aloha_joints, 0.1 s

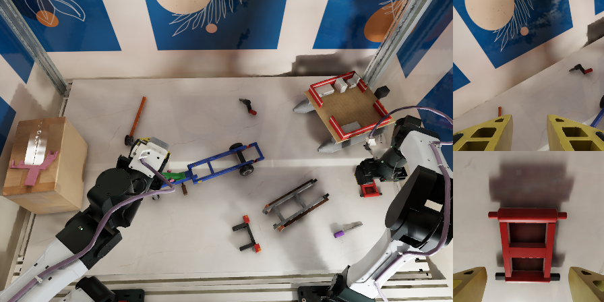R joints -26 113 82 -59 0 -31, 323 -462 43, -1 1 -100, 8 -100 -1, 61. L joints -38 55 44 -1 -21 17, 310 140 299, 94 -27 -20, -33 -88 -35, 24. Camera -37 -10 905, 48 -1 -88, -2 -100 0
[-0.661, 0.963, 0.766, -0.011, -0.364, 0.297, 0.26, -0.460, 1.965, 1.435, -1.038, 0.003, -0.534, 0.66]

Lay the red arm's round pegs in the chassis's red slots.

[-0.661, 0.963, 0.766, -0.011, -0.364, 0.297, 0.27, -0.460, 1.985, 1.396, -0.976, 0.001, -0.533, 0.65]
